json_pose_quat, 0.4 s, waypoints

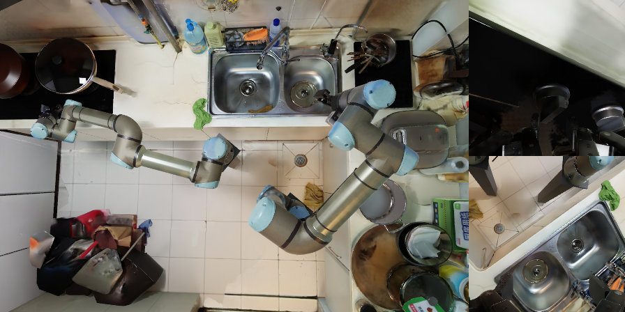R 380 -21 521, -2 26 -96, -8 96 26, 87. L -424 1175 47, 25 63 -73, -93 37 0, 35. Camera 18 -5 1530, 1 12 -99, 65 -76 -9
{"right": {"position": [0.380, -0.021, 0.521], "rotation": [0.006, 0.043, -0.990, -0.133], "gripper": 0.087}, "left": {"position": [-0.424, 1.175, 0.047], "rotation": [0.304, -0.522, 0.770, 0.205], "gripper": 0.035}}

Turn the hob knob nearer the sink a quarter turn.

{"left": {"position": [-0.425, 1.175, 0.041], "rotation": [0.304, -0.522, 0.770, 0.204], "gripper": 0.034}}
